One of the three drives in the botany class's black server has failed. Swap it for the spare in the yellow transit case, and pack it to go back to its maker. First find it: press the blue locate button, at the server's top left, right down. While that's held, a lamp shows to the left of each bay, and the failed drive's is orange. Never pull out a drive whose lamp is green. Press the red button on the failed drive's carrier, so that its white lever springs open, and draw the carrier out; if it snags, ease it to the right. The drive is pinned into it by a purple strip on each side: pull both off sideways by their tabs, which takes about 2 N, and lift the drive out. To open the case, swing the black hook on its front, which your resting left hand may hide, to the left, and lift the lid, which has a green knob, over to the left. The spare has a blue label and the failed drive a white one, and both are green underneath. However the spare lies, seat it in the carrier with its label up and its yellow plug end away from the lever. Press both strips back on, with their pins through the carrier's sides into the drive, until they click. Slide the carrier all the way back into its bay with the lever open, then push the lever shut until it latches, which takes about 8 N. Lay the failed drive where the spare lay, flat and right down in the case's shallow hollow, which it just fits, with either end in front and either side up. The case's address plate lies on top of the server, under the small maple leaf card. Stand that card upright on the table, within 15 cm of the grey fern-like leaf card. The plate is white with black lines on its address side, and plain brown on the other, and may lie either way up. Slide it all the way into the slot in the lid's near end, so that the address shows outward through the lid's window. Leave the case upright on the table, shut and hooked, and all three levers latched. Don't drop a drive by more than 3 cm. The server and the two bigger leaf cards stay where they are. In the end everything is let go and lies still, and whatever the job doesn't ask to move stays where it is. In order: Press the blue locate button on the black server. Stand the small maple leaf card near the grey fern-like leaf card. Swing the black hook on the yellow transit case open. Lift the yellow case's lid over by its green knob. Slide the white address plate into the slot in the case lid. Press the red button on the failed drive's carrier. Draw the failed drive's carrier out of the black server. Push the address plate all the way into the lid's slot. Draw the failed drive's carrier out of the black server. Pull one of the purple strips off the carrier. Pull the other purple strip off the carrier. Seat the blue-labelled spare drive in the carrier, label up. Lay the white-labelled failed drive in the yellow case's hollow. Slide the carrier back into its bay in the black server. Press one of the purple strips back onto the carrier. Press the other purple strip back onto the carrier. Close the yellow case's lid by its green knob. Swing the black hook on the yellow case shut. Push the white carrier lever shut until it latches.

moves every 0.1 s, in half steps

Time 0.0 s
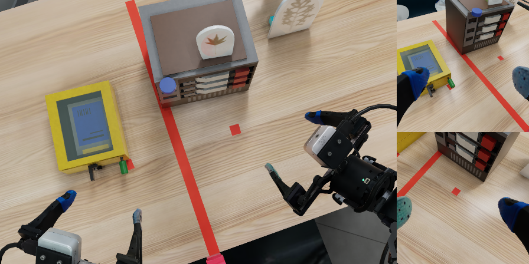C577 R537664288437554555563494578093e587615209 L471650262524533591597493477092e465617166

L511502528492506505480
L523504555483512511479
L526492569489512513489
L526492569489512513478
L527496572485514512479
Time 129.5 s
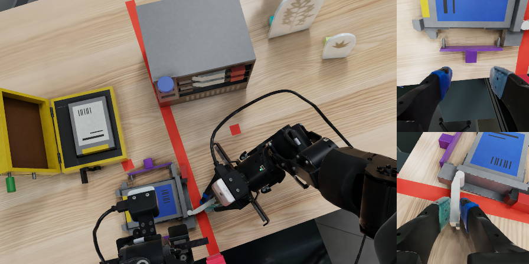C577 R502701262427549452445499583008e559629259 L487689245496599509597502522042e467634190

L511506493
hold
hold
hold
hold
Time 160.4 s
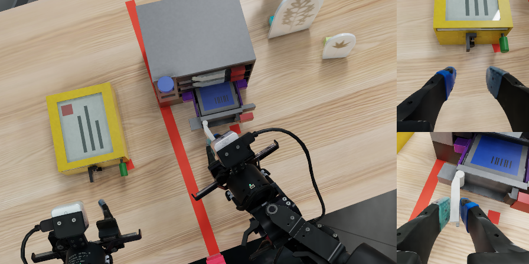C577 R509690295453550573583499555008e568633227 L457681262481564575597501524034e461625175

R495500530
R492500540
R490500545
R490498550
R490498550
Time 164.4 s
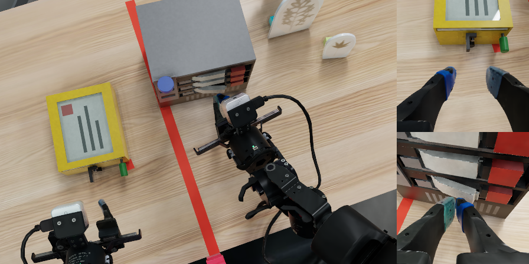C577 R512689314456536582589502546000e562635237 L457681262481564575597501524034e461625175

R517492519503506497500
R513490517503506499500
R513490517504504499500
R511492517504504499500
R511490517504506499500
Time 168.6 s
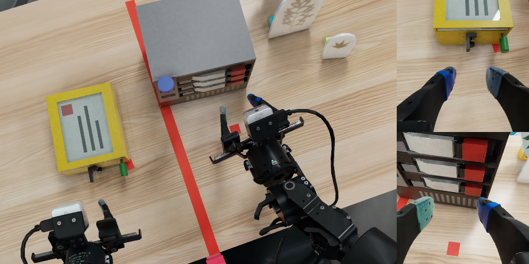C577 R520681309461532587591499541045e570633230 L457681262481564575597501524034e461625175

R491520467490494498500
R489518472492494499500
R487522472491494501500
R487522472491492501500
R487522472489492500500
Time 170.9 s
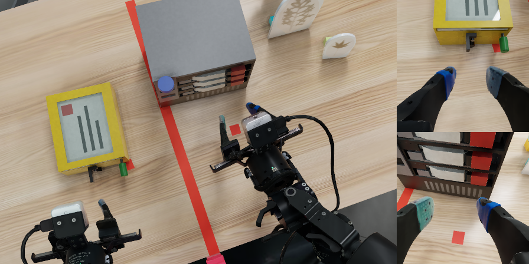C577 R520684305460535584590500543045e571632228 L457681262481564575597501524034e461625175

done
